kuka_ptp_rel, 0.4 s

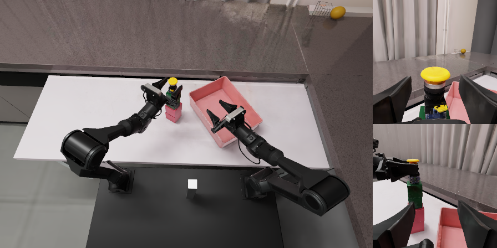R joints 30 59 -16 -18 -39 11, 251 -97 251, 75 66 -4, 66 -75 4, 61. L joints -31 84 -31 4 -51 -5, 340 79 274, 84 -54 5, -54 -84 0, 69. Camera -178 21 933, 46 -1 -89, 3 -100 2

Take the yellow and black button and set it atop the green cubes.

R: PTP_REL {A1 -0.27, A2 -0.04, A3 -0.24, A4 -0.74, A5 0.39, A6 0.48}
R: GRIP(61.6)
L: PTP_REL {A1 0.43, A2 -9.23, A3 3.02, A4 1.13, A5 6.55, A6 -1.56}
L: GRIP(69.8)
